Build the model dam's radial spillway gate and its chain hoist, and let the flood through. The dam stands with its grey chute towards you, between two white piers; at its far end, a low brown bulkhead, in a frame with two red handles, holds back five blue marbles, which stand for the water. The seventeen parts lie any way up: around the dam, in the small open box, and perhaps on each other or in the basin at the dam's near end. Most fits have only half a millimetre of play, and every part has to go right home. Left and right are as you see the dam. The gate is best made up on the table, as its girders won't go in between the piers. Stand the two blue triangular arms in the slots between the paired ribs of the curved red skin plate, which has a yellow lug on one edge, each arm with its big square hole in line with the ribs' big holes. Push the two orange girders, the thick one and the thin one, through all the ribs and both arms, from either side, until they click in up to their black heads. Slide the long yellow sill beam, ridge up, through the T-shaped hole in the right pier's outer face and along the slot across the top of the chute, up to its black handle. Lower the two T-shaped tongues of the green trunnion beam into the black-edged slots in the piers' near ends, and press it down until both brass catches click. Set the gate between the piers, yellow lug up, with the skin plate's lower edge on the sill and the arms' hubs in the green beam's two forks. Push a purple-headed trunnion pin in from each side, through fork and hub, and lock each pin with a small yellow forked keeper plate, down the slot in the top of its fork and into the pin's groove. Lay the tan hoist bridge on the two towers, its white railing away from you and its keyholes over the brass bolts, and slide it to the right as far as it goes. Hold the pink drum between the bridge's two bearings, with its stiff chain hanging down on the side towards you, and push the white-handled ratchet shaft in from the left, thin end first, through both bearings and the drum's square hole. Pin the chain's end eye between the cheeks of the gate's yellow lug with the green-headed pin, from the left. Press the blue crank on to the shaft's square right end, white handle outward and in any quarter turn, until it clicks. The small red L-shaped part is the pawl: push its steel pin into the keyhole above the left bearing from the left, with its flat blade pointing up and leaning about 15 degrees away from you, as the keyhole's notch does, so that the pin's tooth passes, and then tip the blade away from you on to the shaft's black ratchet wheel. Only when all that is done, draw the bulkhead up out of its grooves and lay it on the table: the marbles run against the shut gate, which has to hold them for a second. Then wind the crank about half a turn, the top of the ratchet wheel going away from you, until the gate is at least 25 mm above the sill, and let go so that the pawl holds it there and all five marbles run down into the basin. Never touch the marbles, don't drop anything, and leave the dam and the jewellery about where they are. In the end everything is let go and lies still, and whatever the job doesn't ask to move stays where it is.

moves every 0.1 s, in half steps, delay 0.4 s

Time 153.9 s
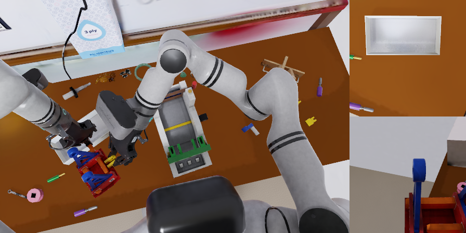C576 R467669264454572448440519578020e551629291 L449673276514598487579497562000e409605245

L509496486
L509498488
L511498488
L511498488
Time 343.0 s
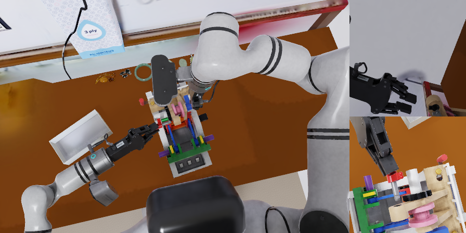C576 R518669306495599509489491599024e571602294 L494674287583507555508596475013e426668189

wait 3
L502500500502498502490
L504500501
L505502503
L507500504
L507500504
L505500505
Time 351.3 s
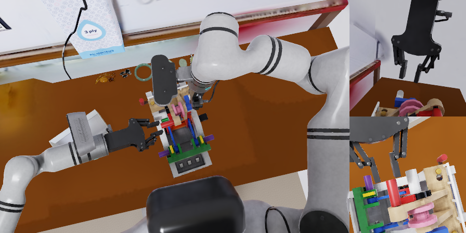C576 R518669306495600509489491599024e571603294 L495675286589527537541490409022e407653206

L457584548494476507500
L461572545495480505500
L470562543495484505500
L477548538497490503500
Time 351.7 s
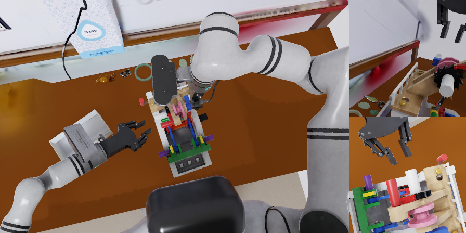C576 R518669306495600509489491599024e571603294 L484692291575537555563487423026e410656195

L482538535499492504500
L488526528500494502500
L493522523500496502500
L497510514
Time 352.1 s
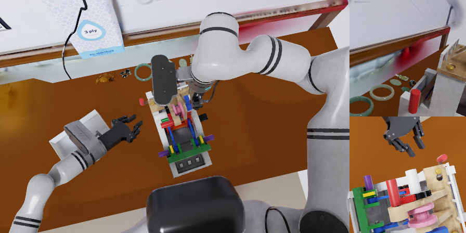C576 R518669306495600509489491599024e571603294 L476707300565543563574487433026e414660197

L501500506
hold
hold
L507488508508492500500
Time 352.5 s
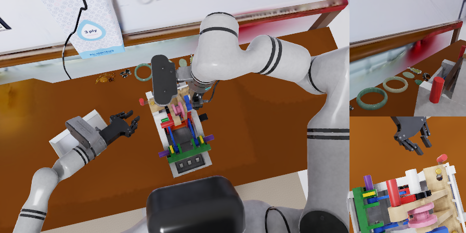C576 R518669306495600509489491599024e571603294 L473713305561544565576488437026e416663200

L513478515515484499500
L521474517519478496500
L520468523525472497500
L523472524523474497500
L523474526519478498500
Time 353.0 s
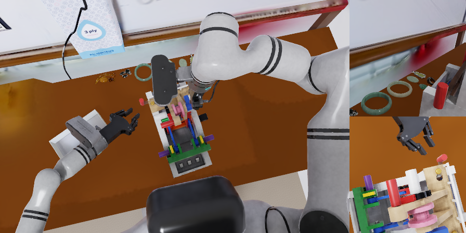C576 R518669306495600509489491599024e571603294 L473711307558542570579491439026e418664199

L519488527509488498500
L517500526
L508508518
L508506510
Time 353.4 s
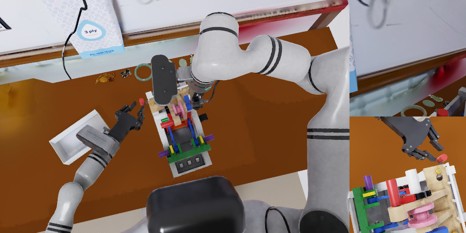C576 R518669306495600509489491599024e571603294 L477706312545529584588500453026e429670192

L503504505500500498473
L504500501500500498473
L502500498498500498485
L502502498500500500487
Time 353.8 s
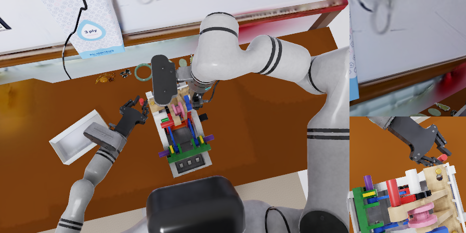C576 R518669306495600509489491599024e571603294 L480706316542526587590501456026e433673194

L502500498500500500487
L500502498498500498487e494498501
hold
hold
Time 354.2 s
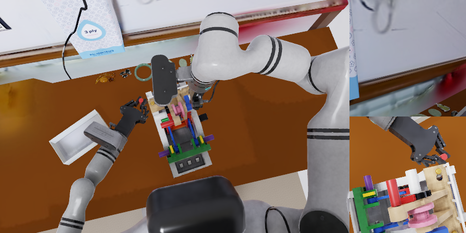C576 R518669306495600509489491599024e571603294 L480706317543526587590500456013e434673194

hold
hold
L502494500
L502488500
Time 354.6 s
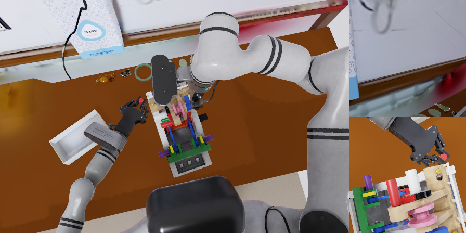C576 R518669306495600509489491599024e571603294 L480706316543526587590500456013e434673194

L502476500
L502468500
L502462500
L500464500
L500468498
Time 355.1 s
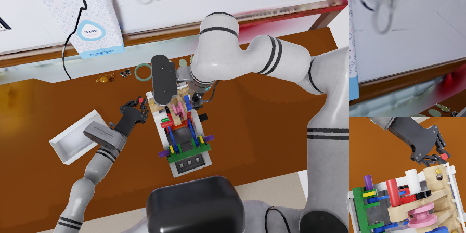C576 R518669306495600509489491599024e571603294 L480705317542526587590498456014e432672195

L500468500
L500466500
L500466500
L498480502
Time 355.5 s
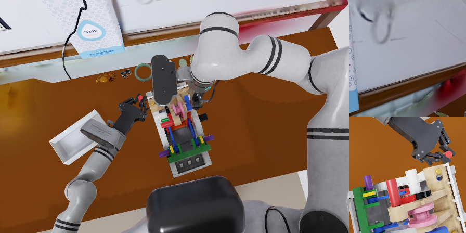C576 R518669306495600509489491599024e571603294 L480698316543526586590500456013e432673194

L496492501
L496496499
L496496501
L496498501
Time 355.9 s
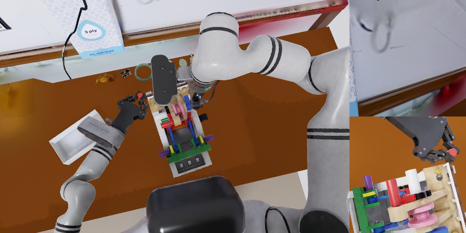C576 R518669306495600509489491599024e571603294 L481692316543526586590500455013e436674193

L498498502
hold
hold
hold
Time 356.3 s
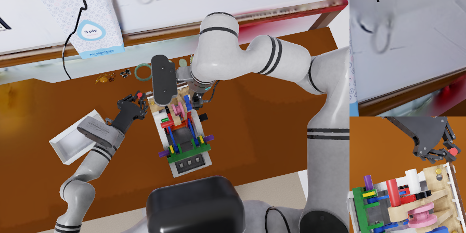C576 R518669306495600509489491599024e571603294 L480692316543526586590500456013e436674194

hold
L481494504490496492490
L463490510482494482490
L449482519473494474490e458490540
L438480523464492468490e441482555
L418474529458488466490
L411472532451484461490
L407478522448480458490
L410484511446476457490
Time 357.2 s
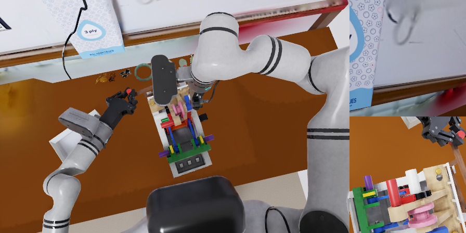C576 R518669306495600509489491599024e571603294 L471689319543533584590476464013e432673199

L425506486449474462490
L442518465452474467490
L464544439455476470490
L477552427462478475490
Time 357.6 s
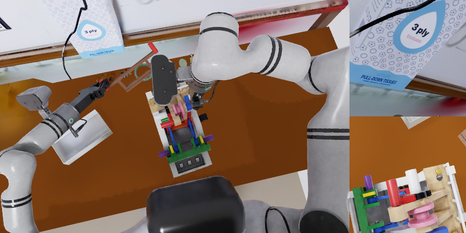C576 R518669306495600509489491599024e571603294 L451686324544549575579439494013e418664212

L493568412465480480490
L500570408471480483490
L511574404473482484490
L515574405476484487490
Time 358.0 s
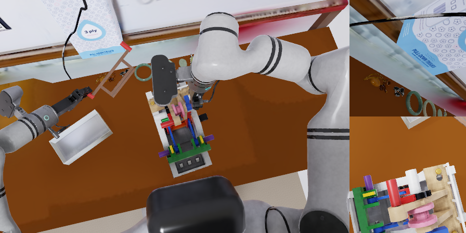C576 R518669306495600509489491599024e571603294 L441689318544560566561426527013e411658214

L521572406480486489490e548528431
L523572407482486490490e556526431
L525568413484488490490
L526564418487490493490
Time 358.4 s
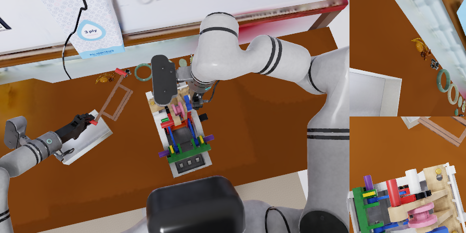C576 R518669306495600509489491599024e571603294 L441705297544569558543427553013e415662200

L524554429489492494490
L522550435491492494490
L518540449493494496490
L516536454493494496490
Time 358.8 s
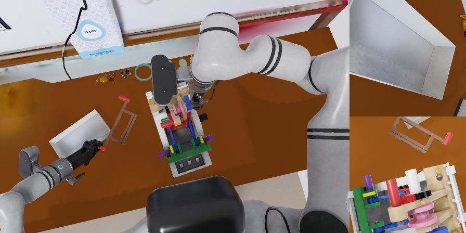C576 R518669306495600509489491599024e571603294 L445719279543573553534432565013e425666186

L510528475
L507528487
L503516497
L505506497
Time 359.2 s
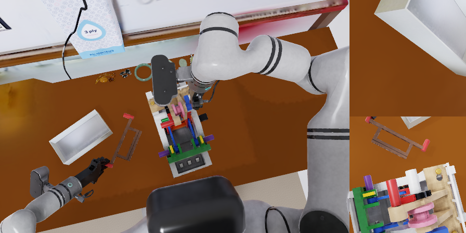C576 R518669306495600509489491599024e571603294 L449728267543574551528435571013e434666177

hold
hold
hold
L502504500
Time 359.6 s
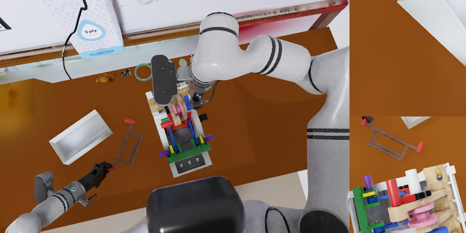C576 R518669306495600509489491599024e571603294 L450733264543575551527436572013e437667175

L502508500
L500510500
L502508500
L502508502
L502510502
L502506502500500500514
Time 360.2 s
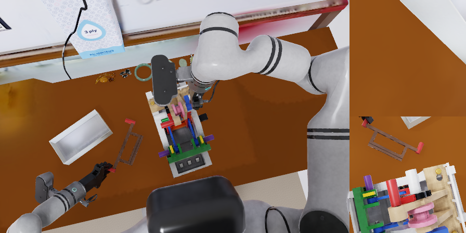C576 R518669306495600509489491599024e571603294 L450733264543575551527436572013e437667175

L502502500500500500511
L502500500500500500509
hold
hold
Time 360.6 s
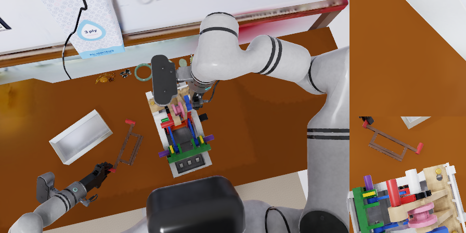C576 R518669306495600509489491599024e571603294 L450735264543575551527436572014e437667175

hold
hold
hold
hold
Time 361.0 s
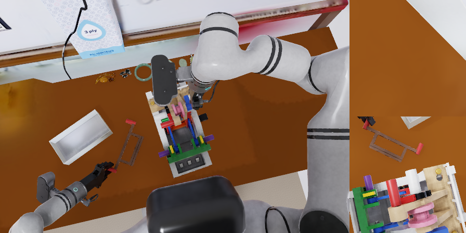C576 R518669306495600509489491599024e572603294 L450736264543575551527436572023e437667175

hold
R511506506497496503500 L492486492
R522512513492492507500 L485474482
R536520520492490510500 L480474479
R541524526491488514500 L485480482
R545526526489486514500 L492490490
R543524526489488514500 L497498495
R536520520491492512500
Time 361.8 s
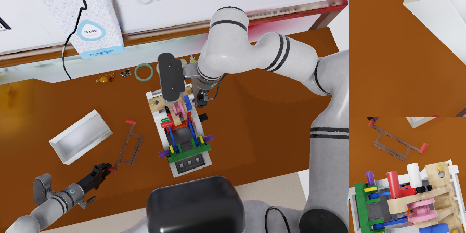C576 R520670308491599505483493598024e576605294 L449732263543574551527435572023e437666174

R531516517494494511500
R522512513494494509500
R518510510494496507500
R509504506
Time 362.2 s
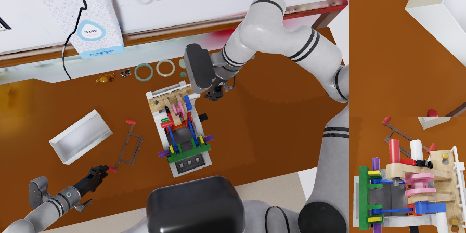C576 R528675313481598497472498596024e588611293 L448730261543575551527436572023e436665172

R503500503
hold
hold
R484498497
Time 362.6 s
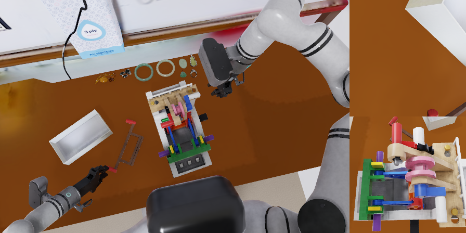C576 R533678315476597492468500595024e592614292 L447730261543575551527436572023e436665172

R469498491502500502500
R452502483
R449504482499496504500
R454512486
R466522488
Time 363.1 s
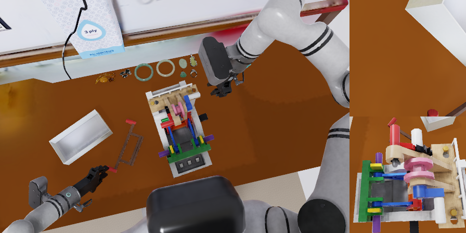C576 R531678315475597492469500595024e591614292 L447730261543575551527436572023e436665172

R479526491
R489526495
R496516499500500500477
R498506498500500500477
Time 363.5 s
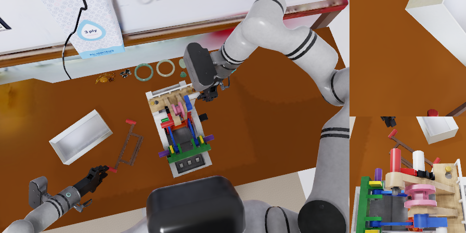C576 R522679312473596491467500595024e587615293 L447730261543575551527436572023e436665172

R500502498502500500487
R500502500502500500488
R500500500500500500488
hold
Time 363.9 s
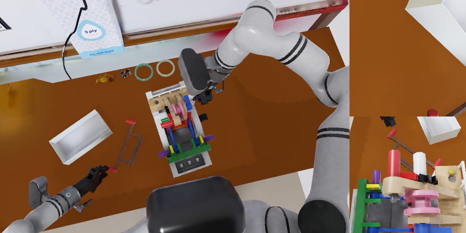C576 R520683311473596491467499594013e586618294 L447730261543575551527436572023e436665172

hold
hold
hold
R500506498
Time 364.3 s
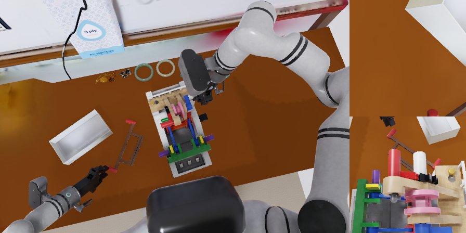C576 R520683311473596492467499595013e586618294 L447730261543575551527436572023e436665172

R500512498
R500516498
R501516496
R501516494
R502514492
R504514493
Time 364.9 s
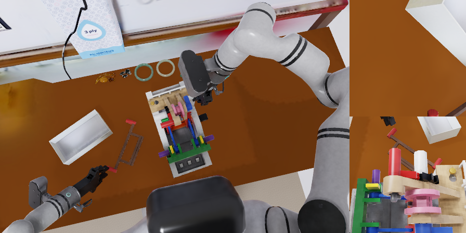C576 R520684311473596492467499594013e587618294 L447730261543575551527436572023e436665172

R504512491
R505512489
R505510489
R505508487
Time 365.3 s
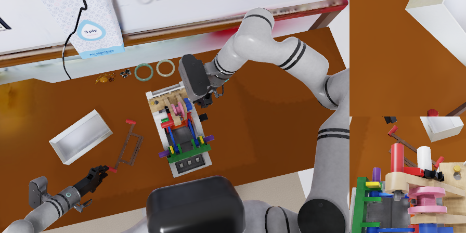C576 R520686310473596492467499594013e587620293 L447730261543575551527436572023e436665172

R505508487
R505506487
R505504487
R505502487
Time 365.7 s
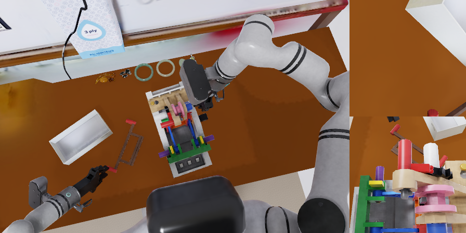C576 R521688308473596492467499594013e589621293 L447730261543575551527436572023e436665172

R505502485
R505500485
R505498485
R506496483
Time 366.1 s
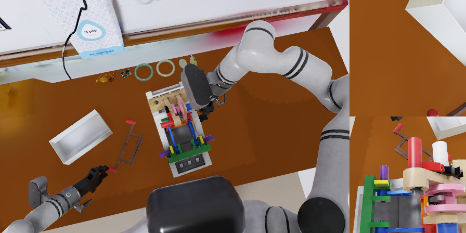C576 R522689305473596492467499594013e591622292 L447730261543575551527436572023e436665172

R506494483
R505492485
R505490487
R503488488
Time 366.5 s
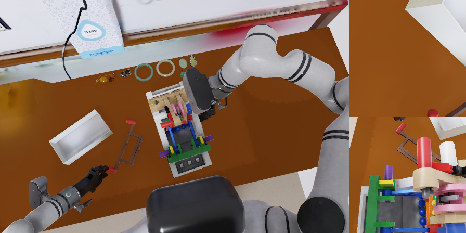C576 R523689303473596493467498594013e592622291 L447730261543575551527436572023e436665172

R503488488
R502486490
R502486492
R501490494
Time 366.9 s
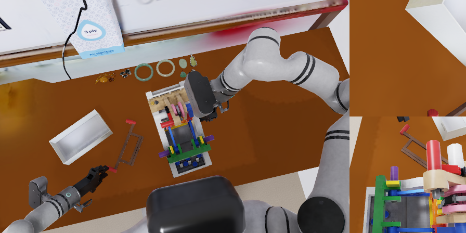C576 R524687301473596492467499594013e594621291 L447730261543575551527436572023e436665172

R501494496
hold
R500498498
R498502500
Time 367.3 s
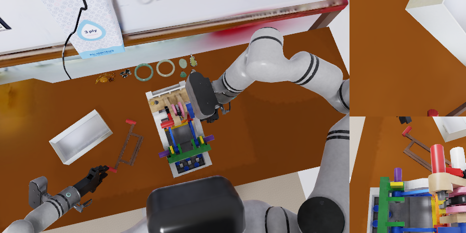C576 R524685299474596492467499594013e594620291 L447730261543575551527436572023e436665172

R498508502
R497510503
R497512505
R497508503
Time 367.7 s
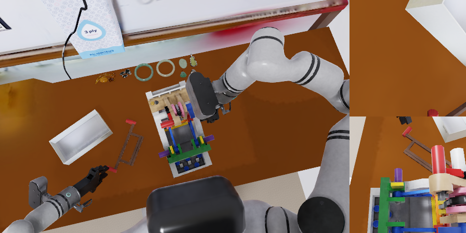C576 R524685299473596492467499594013e594620291 L447730261543575551527436572023e436665172

R498504502
hold
hold
R500502500500500500514
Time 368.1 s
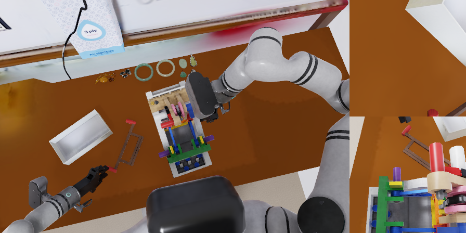C576 R524686300474596492467499594013e594620291 L447730261543575551527436572023e436665172

R500502500500500500513
R500502500500500500511
hold
hold
hold
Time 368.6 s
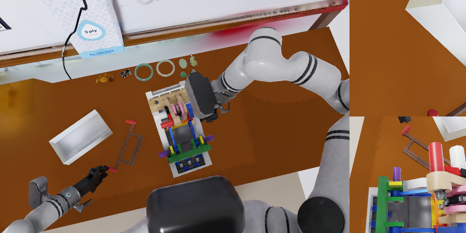C576 R524687300473596492467499594019e594621291 L447730261543575551527436572023e436665172

hold
R505482503
R509464504
R519444508
R525438508
R526442510
